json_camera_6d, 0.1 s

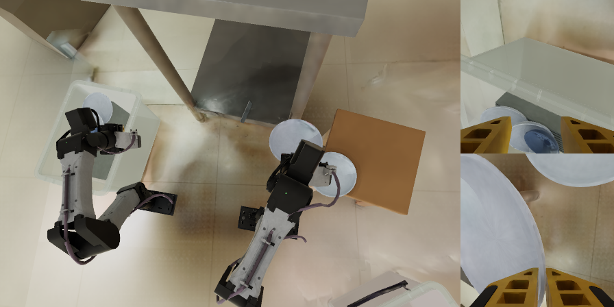R 183 33 718, 24 -21 95, -3 98 22, 3. L -391 -61 886, 7 -17 98, 0 99 17, 36. Camera 1126, -14 -23 -96
{"right": {"position": [0.183, 0.033, 0.718], "rotation": [0.971, 0.078, -0.226, -0.028, 0.975, 0.219], "gripper": 0.003}, "left": {"position": [-0.391, -0.061, 0.886], "rotation": [0.997, 0.017, -0.072, -0.005, 0.986, 0.168], "gripper": 0.036}}

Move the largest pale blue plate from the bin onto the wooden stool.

{"right": {"position": [0.217, 0.035, 0.709], "rotation": [0.960, 0.144, -0.242, -0.090, 0.971, 0.220], "gripper": 0.000}, "left": {"position": [-0.423, -0.057, 0.907], "rotation": [0.995, -0.094, -0.025, 0.096, 0.989, 0.111], "gripper": 0.036}}
